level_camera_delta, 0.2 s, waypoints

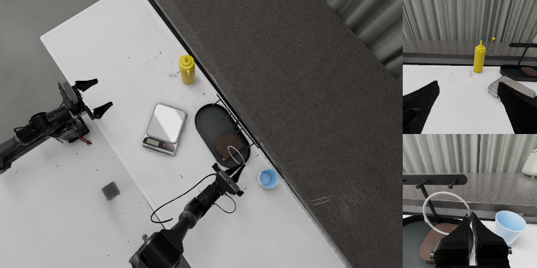R 146 958 49, 73 17 67, 68 0 -74, 4. L -366 921 316, 82 17 55, 56 0 -83, 100. Camera 1096, 0 98 17, 100 0 0

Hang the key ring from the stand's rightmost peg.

R504473504509500491496
